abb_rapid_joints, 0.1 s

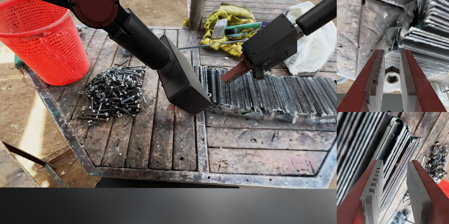R joints 41 70 -45 -82 -1 -58 -7, 428 -164 101, -12 68 -72, -41 63 66, 17. L joints -57 95 33 -96 20 -26 12, 361 -89 104, 19 -58 -79, 95 30 1, 11. Torso joints 132. Base. Head 0 57. Camera 109 0 417, 55 0 -84, 0 -100 1
T_ROB_R: MoveAbsJ [41.0,70.4,-44.9,-81.6,-0.8,-57.9,-6.8], vmax, fine, tool0;
T_ROB_R: g_MoveTo 17.4;
T_ROB_L: MoveAbsJ [-56.6,94.7,33.2,-96.3,20.4,-26.2,12.2], vmax, fine, tool0;
T_ROB_L: g_MoveTo 11.0;
Set_torso [132.1];
Set_base [0.0,0.0,0.0];
Set_head [0.0,57.4];

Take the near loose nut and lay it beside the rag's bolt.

T_ROB_R: MoveAbsJ [40.3,69.0,-41.7,-86.0,4.7,-57.5,0.8], vmax, fine, tool0;
T_ROB_R: g_MoveTo 17.6;
T_ROB_L: g_MoveTo 7.2;
Set_head [0.0,57.2];
